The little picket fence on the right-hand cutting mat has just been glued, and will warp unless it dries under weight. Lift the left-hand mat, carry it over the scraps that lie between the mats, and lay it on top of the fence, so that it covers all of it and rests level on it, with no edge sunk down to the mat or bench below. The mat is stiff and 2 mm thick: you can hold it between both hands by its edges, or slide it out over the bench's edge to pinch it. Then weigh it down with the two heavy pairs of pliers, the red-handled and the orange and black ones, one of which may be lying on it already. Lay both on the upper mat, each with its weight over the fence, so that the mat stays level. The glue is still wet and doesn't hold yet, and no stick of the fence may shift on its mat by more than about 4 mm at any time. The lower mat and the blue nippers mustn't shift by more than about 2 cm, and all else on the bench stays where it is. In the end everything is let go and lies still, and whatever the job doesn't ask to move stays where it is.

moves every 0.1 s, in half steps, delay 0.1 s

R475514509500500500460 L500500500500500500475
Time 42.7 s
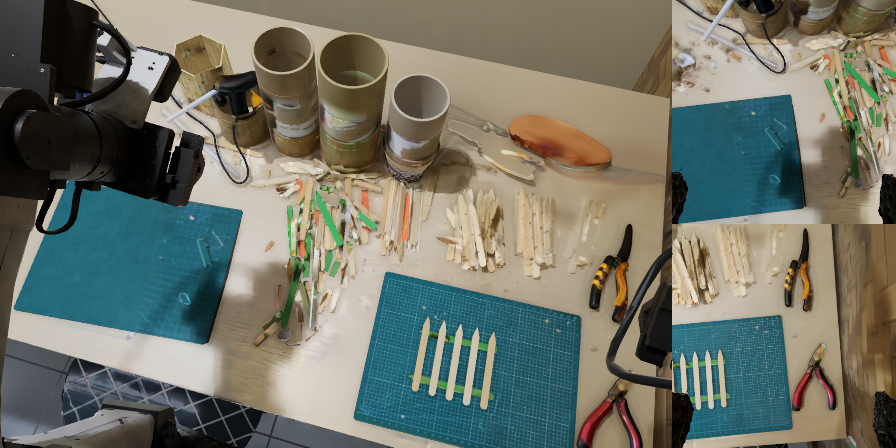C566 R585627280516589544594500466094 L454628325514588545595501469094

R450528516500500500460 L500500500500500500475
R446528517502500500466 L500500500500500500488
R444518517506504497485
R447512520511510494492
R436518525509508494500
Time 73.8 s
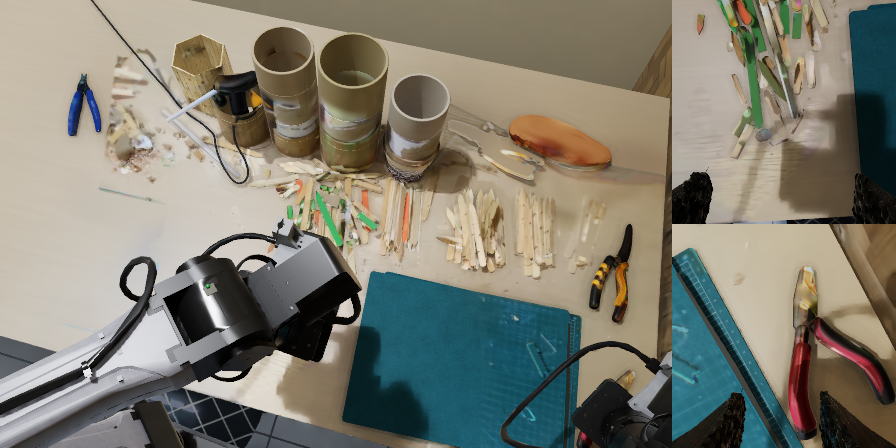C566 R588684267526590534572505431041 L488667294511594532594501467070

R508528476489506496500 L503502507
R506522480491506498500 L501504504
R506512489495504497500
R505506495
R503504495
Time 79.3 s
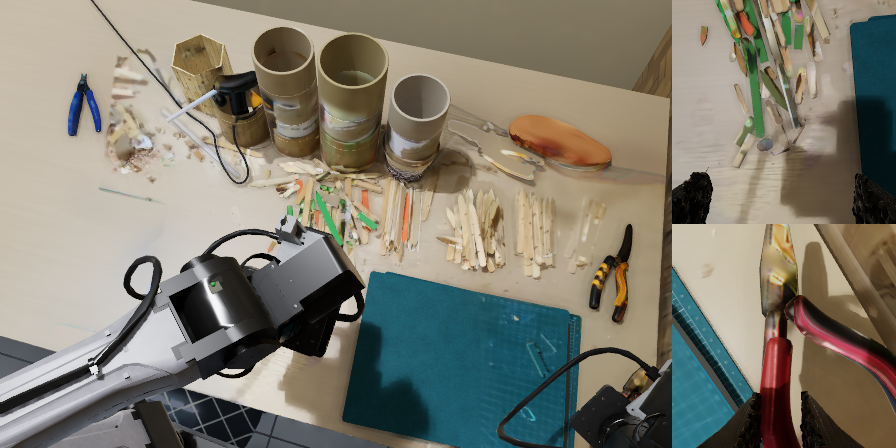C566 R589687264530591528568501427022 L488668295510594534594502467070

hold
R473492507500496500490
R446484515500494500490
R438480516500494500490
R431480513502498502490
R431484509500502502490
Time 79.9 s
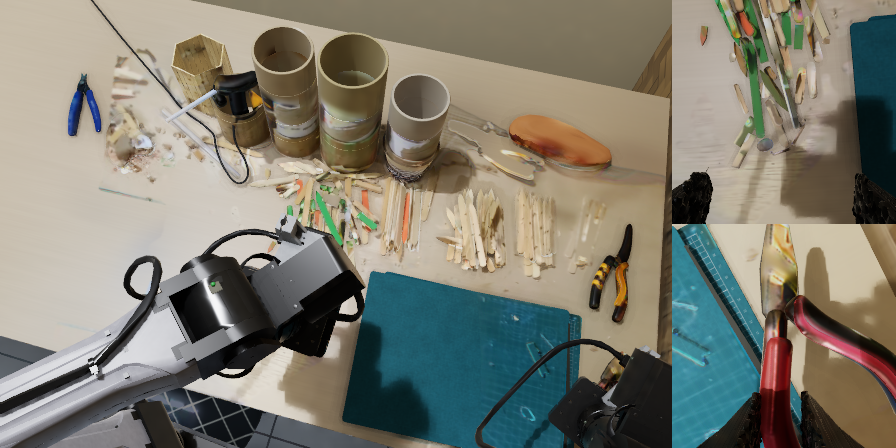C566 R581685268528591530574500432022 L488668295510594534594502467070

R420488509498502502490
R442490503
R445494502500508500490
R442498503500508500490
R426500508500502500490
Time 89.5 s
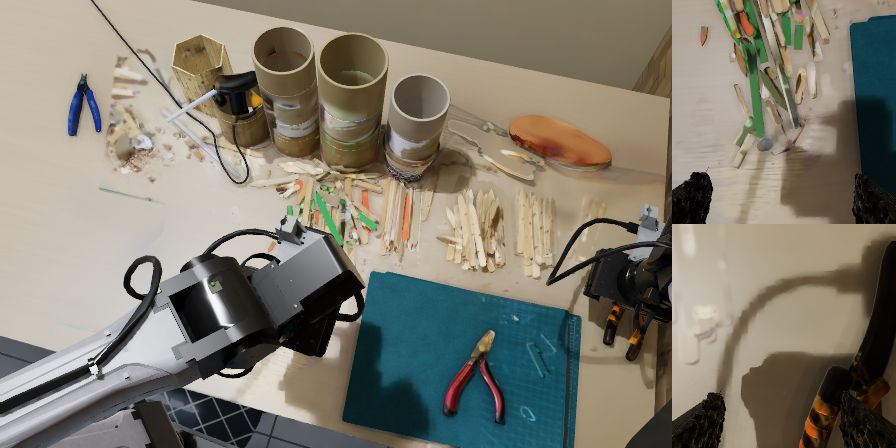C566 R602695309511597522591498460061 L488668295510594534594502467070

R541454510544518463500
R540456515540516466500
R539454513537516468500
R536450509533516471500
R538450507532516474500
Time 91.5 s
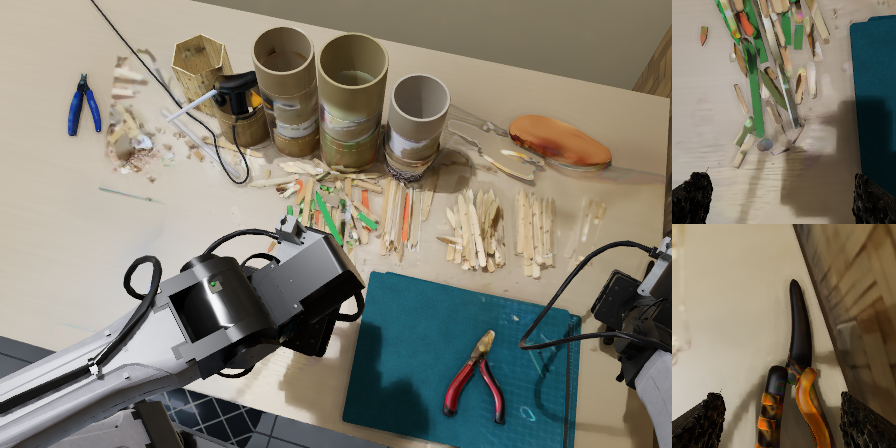C566 R608689305540579547584490446061 L488668295510594534594502467070

R498504498
R498504498
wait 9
R506510501
R515516501
R513526502
R507534505
R502540508
R500542508
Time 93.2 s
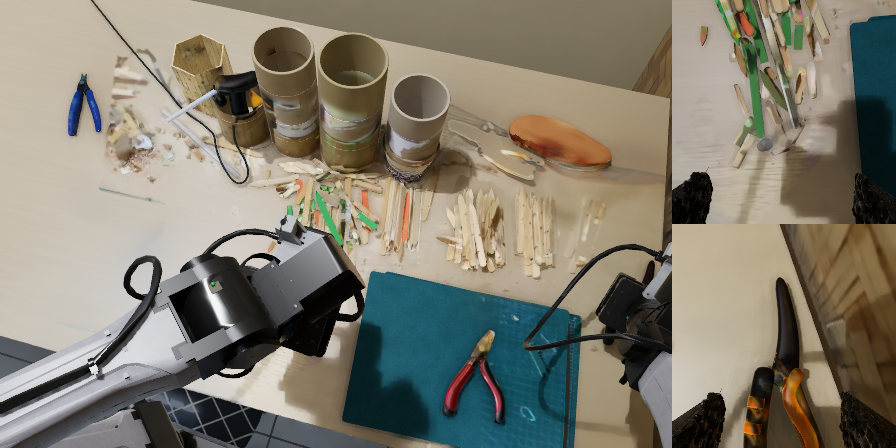C566 R610691304541579546582490444061 L488668295510594534594502467070

R500536510
R500530510
R500526510
R498522511
R494522511500494500500
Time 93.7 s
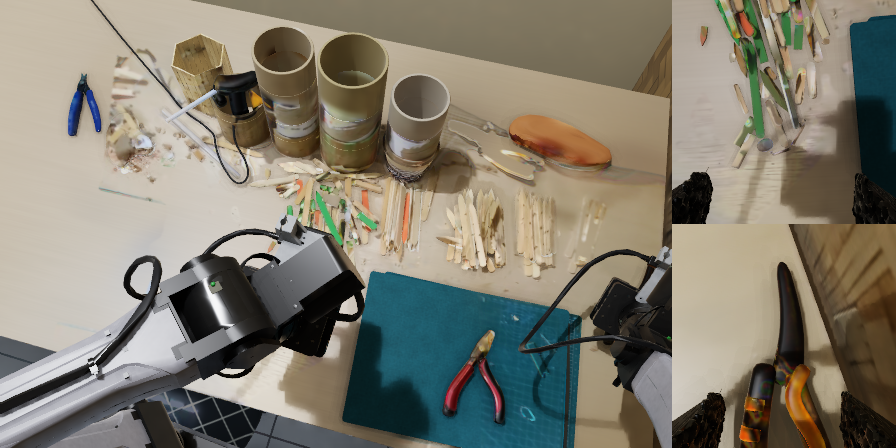C566 R610695304541579546582490444061 L488668295510594534594502467070

R490520512500492502500
R484522513503490506500
R481522516504486509500
R477522519505484513500
R478522521507482515500
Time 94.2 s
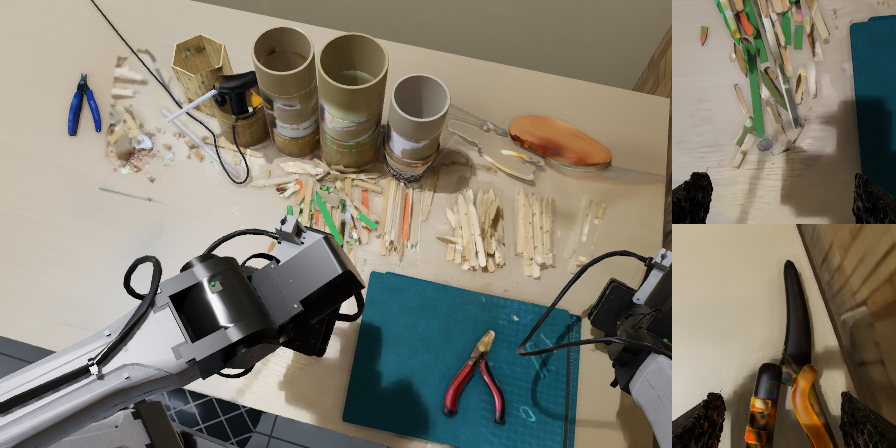C566 R609696305539579548584492446061 L488668295510594534594502467070

R481520518507482513500
R483520516504484511500
R482520514502486508500
R482520514502488508500
R482520514501488506500
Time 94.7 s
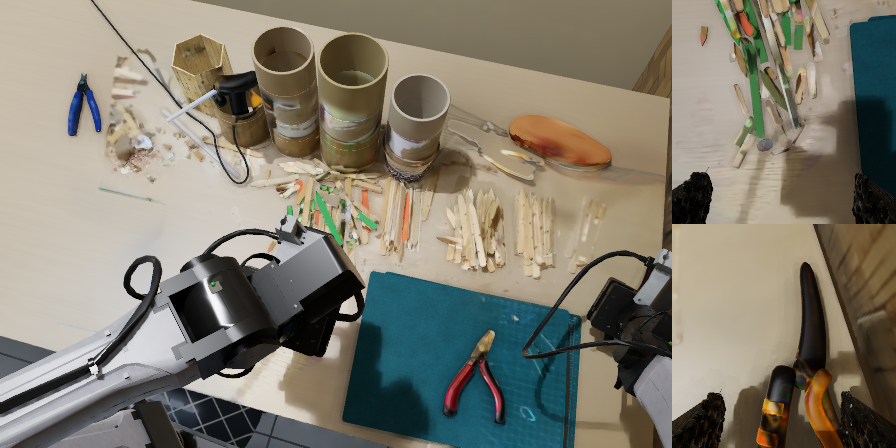C566 R608696306534579552586497448061 L488668295510594534594502467070

R482520514501488506500
R482520512501488506500
R484520511499488506500
R483520509499490506500
R485520505497492507500
R482518501497494507500
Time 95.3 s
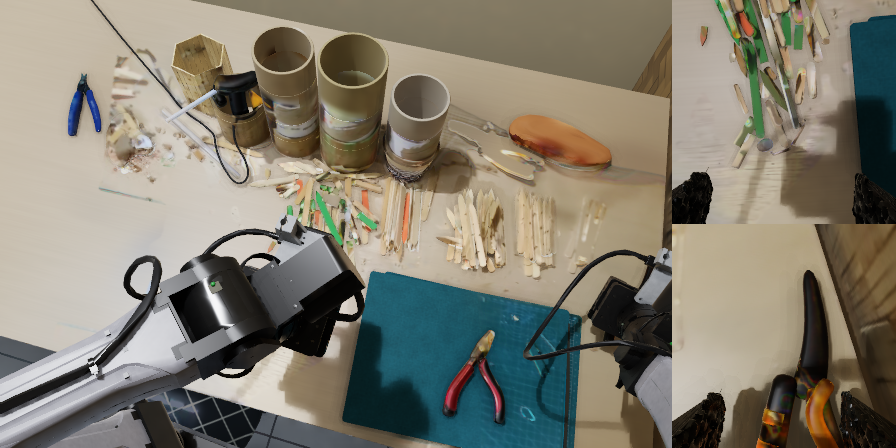C566 R609696307533577554587498451061 L488668295510594534594502467070

R482518500496496509500
R481516498496496509500
R481516498496496509500
R481516498496496509500
R481514498496498509500
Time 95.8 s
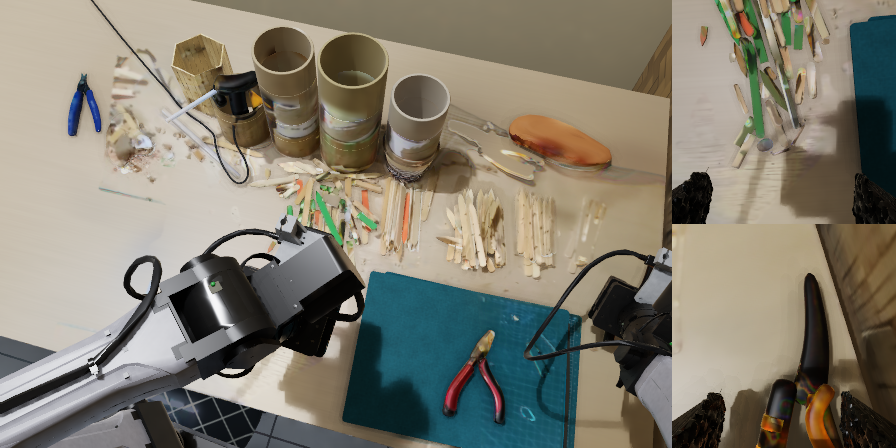C566 R609697307533577555587498451061 L488668295510594534594502467070

R481514498496498509500
R482500501496498509500
R485484505496498509500
R481486506496496509500
R479488506495498507500
R477490509
R474492511
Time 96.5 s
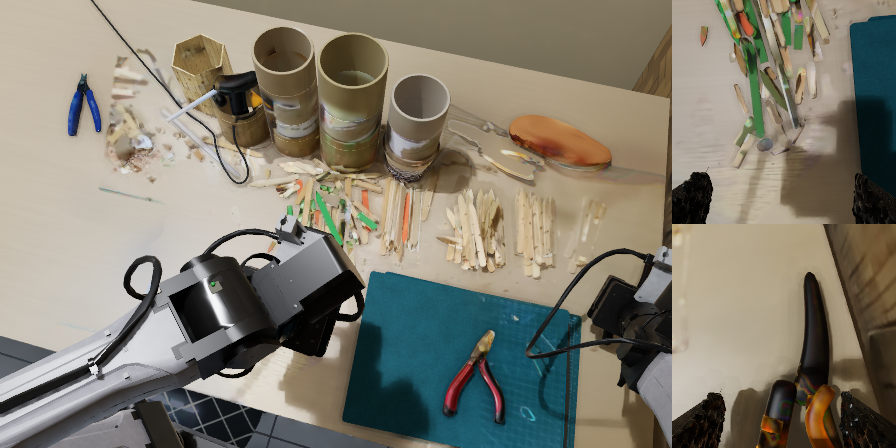C566 R608697308531578555588499452061 L488668295510594534594502467070

R474494511
R474494511
R475496509
R477496509
R477498509
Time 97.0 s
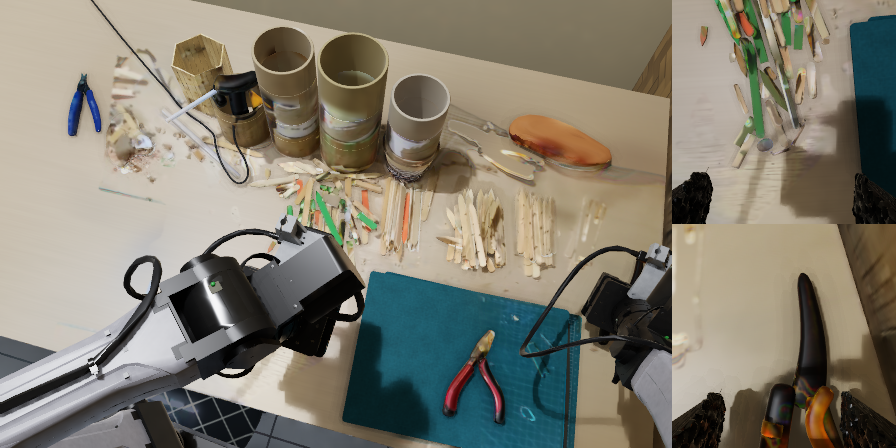C566 R606697309530578554588498453061 L488668295510594534594502467070

R481498506
R484498503
R484498503
R484498503
R482498503
R486498503
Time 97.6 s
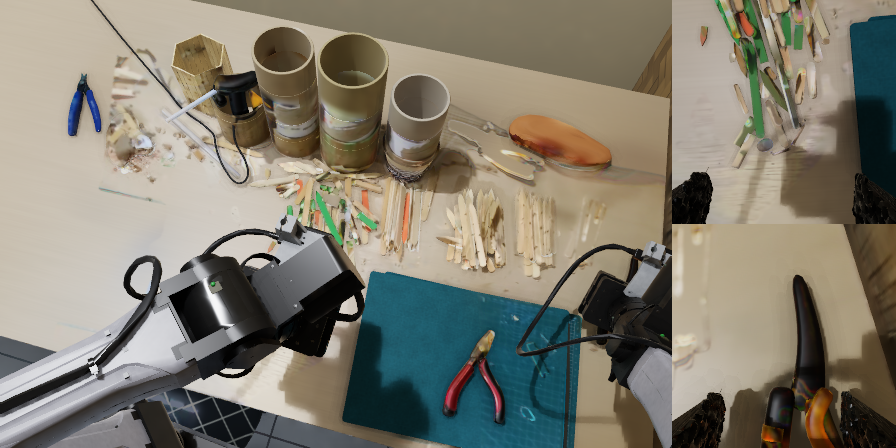C566 R605697309530578554588498453061 L488668295510594534594502467070

R488498502
R488498500
R490498500
R492498500
R492498500
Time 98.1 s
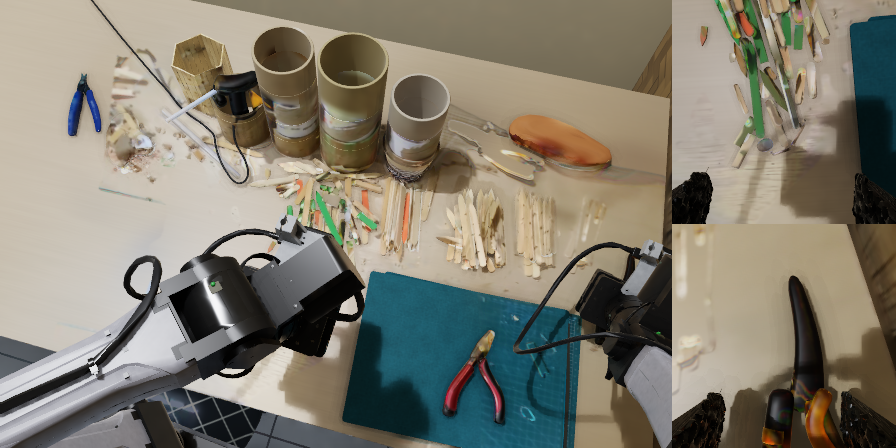C566 R605697310531578554588499452061 L488668295510594534594502467070

R494498499
R496498499
hold
R498496500
R507494493500494500507
R516492487500490500507
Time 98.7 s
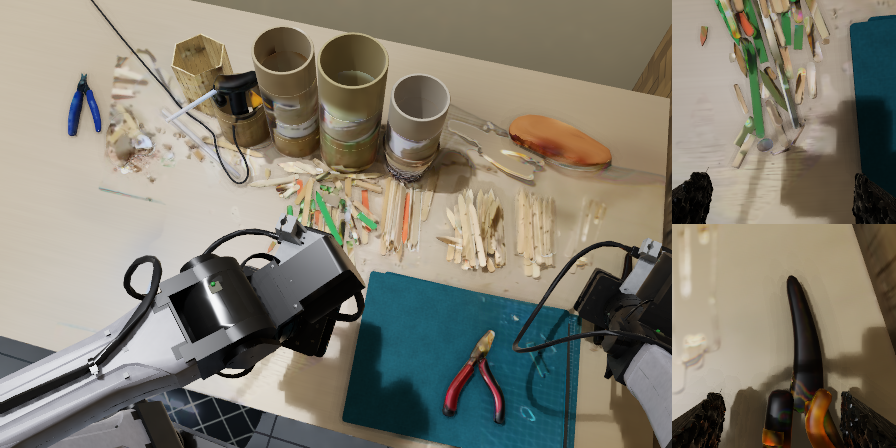C566 R604697310530579553588499452061 L488668295510594534594502467070

R523492483500488500500
R527492481502492498500
R523494481501490496500
R522494479499490494500
R521500480498494492500
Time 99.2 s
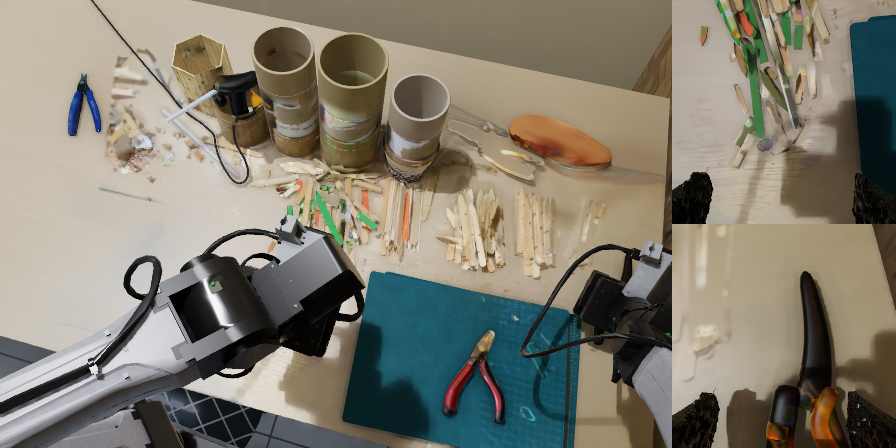C566 R603697310522580556591503459068 L488668295510594534594502467070

R519504480498498492500
R519506480498502492500
R521510480498502492500
R521512480498502492500
R521514480498504492500
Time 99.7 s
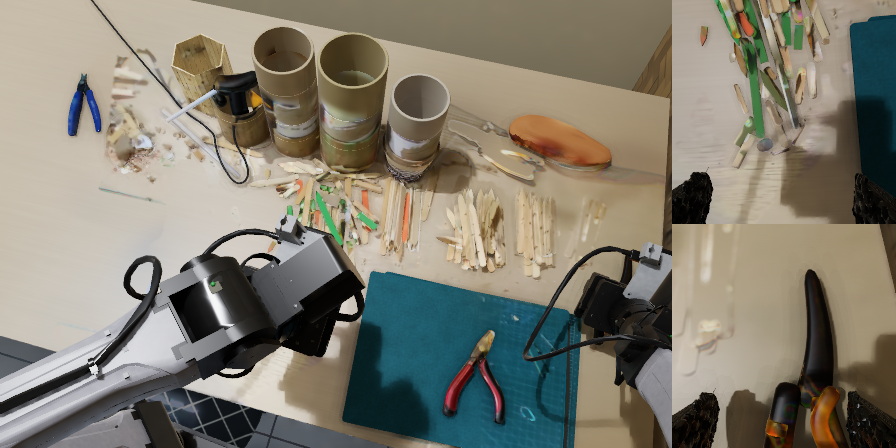C566 R603697309521580557592503462068 L488668295510594534594502467070

R521512480498504492500
R521512480499504494500
R521512480499504494500
R521512480499504494500
R517510482499504494500
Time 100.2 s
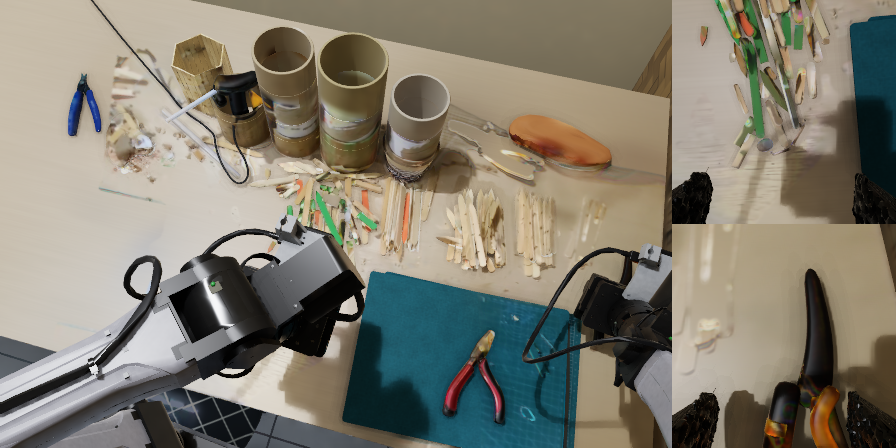C566 R603697309521579557592503462068 L488668295510594534594502467070

R516508487497504494500
R515500495499502494500
R516498497
R514498497
R514498497
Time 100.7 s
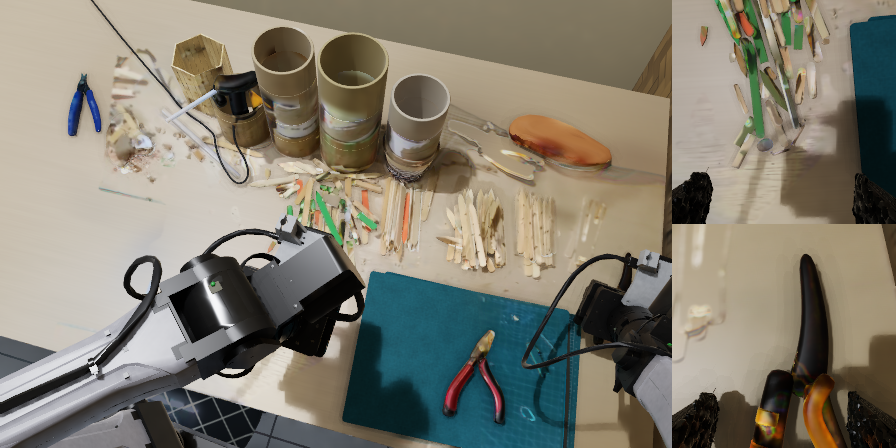C566 R603699307521580557593502462068 L488668295510594534594502467070

R510498500
R508498500
R506498501
R506498501
R505498503
R503498504
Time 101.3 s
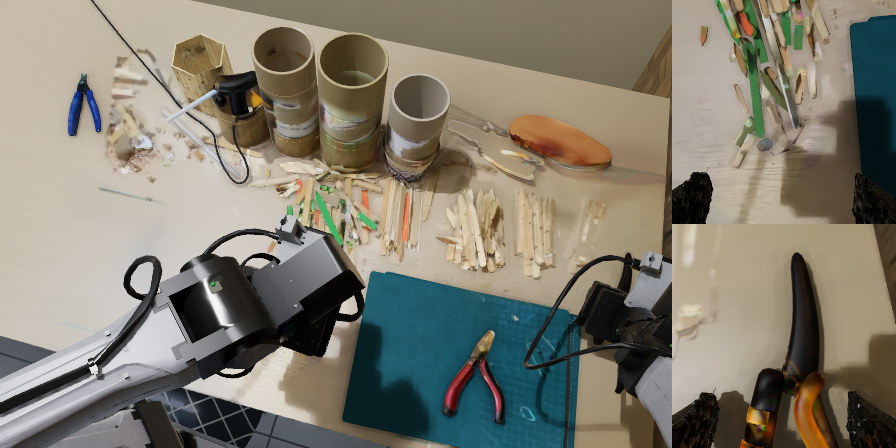C566 R604699307522580556592501462068 L488668295510594534594502467070

R503498504
R501498504
R501498504
R501498504
R501498504
R501498504
R501498504
R501498504
R501498504
R501498504502500500460
R501498504502500500460
R498498502502500502460
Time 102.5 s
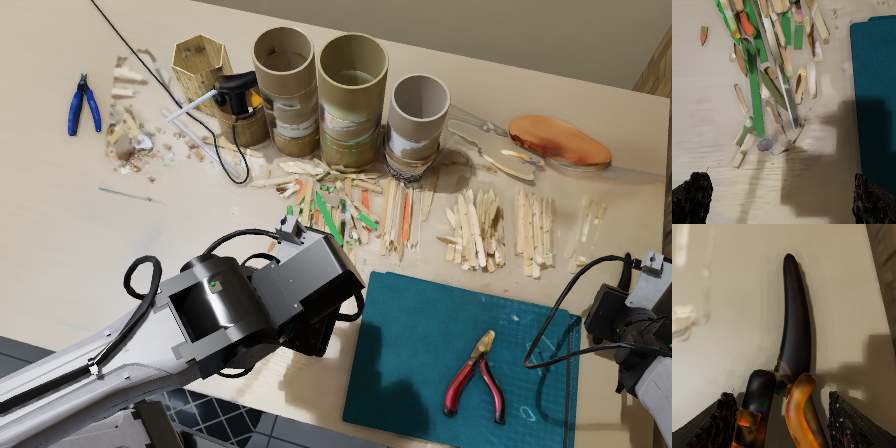C566 R605699307524579556592500461048 L488668295510594534594502467070

R498498502500500502460
R498498502500500502460
R498498502500500502460
R498488500
R498478500
R498458500
R498438500
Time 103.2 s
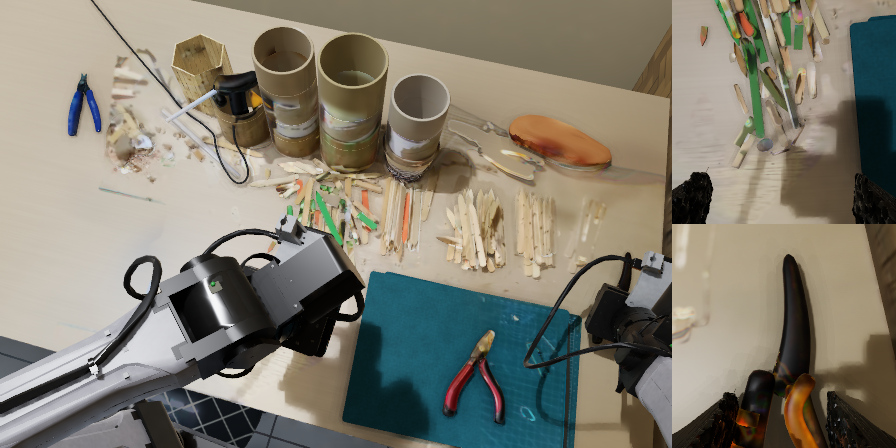C566 R605699307524579556592500461047 L488668295510594534594502467070

R500426500
R500414502
R503420507509500494490
R507426513513500491490
R509436515513500491490
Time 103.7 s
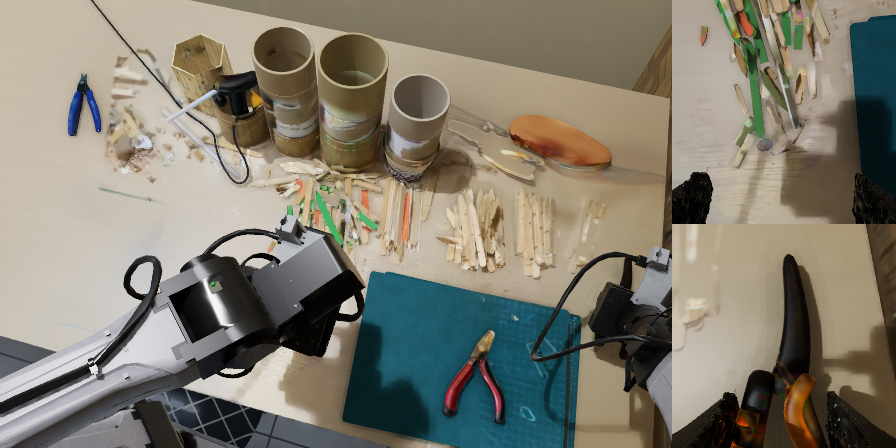C566 R604695305521583551592501461047 L488668295510594534594502467070

R511440516513500491490
R512440518515500491490
R512438520515500491490
R512442520515500491490
R511456516511500494490
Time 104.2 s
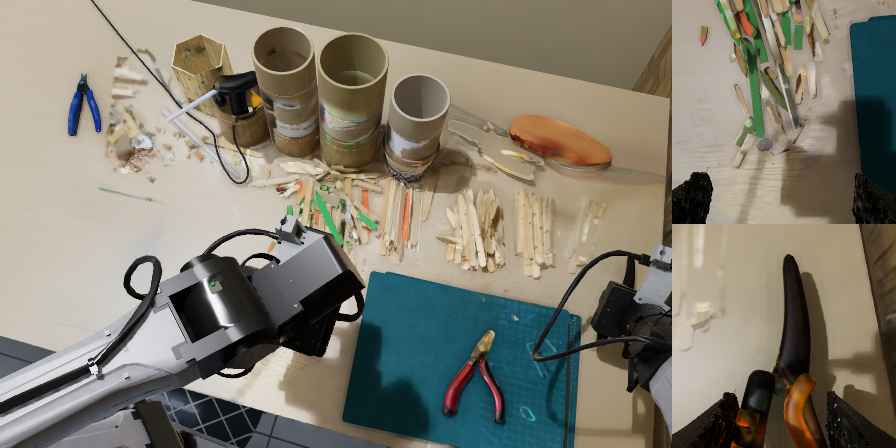C566 R604693305521583552592501461048 L488668295510594534594502467070

R505480507506500497490
hold
R498506498
R498506498
R498506498
R498506498
R498506498
R498506498
R498506498
R498506498
R500506498
R500506498
R498506498
R498506498
R498506498
R500506498
R500506498
R470498494 L485500505
R442488487500502500490 L469500510
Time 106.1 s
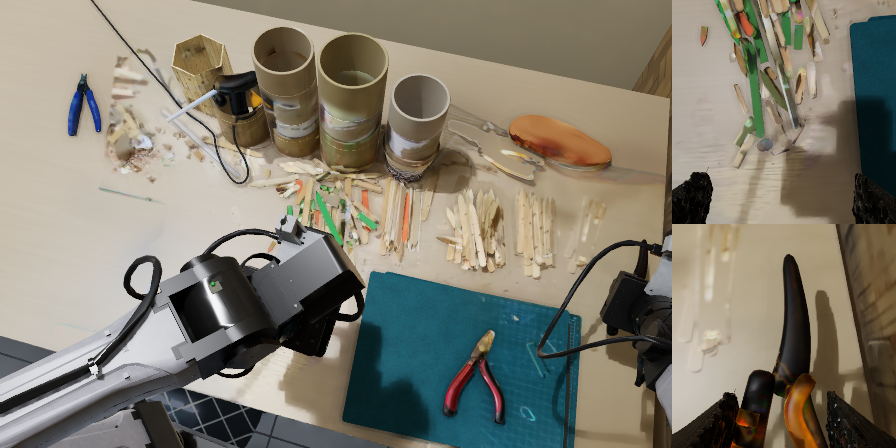C566 R605687307524579556592500461048 L488668296510594534594502467070

R436482484 L465500511
R428468487504506497490 L462500505
R430466485504512497490 L464504501498506498500
R424476476500516500490 L460506502498508500500
R442486477496514501490 L469508496496508501500
